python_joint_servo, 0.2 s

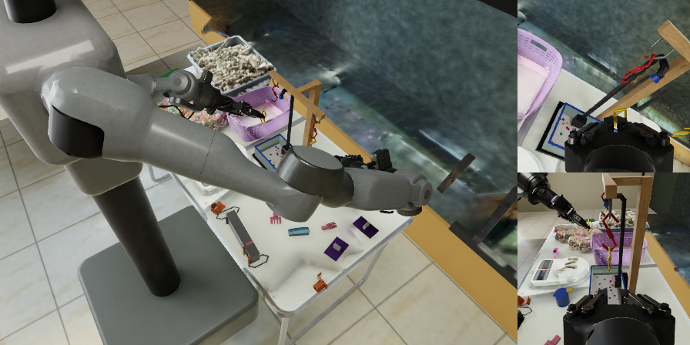R joints 2 49 -69 32 68 30 -81, 559 -215 236, 2 87 -49, 100 -2 0, 19. L joints 64 -69 -3 -109 -69 19 -35, 498 45 243, 79 -31 -53, 11 -78 62, 7. Camera -15 -706 1059, 35 53 -77, 83 -55 0
right.servo_j([0.037, 0.847, -1.198, 0.567, 1.181, 0.519, -1.405])
right.gripper.move(0.019)
left.servo_j([1.124, -1.210, -0.049, -1.896, -1.200, 0.329, -0.619])
left.gripper.move(0.007)

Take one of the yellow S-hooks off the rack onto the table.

right.gripper.move(0.018)
left.servo_j([1.106, -1.347, -0.061, -1.876, -1.348, 0.412, -0.855])
left.gripper.move(0.000)
